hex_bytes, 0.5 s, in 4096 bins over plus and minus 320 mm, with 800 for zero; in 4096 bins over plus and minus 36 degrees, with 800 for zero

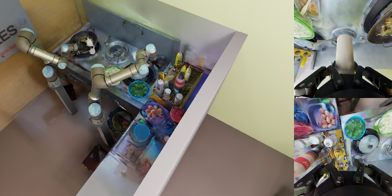R 87 1511 1286, 19 96 20, -71 0 70, 73. L -625 1667 1727, 72 40 56, -61 0 79, 63. Camera 1998, 0 85 53, 100 0 0

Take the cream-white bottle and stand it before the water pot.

7EA7849018098118152C6A198BC91F6E8800786BC0
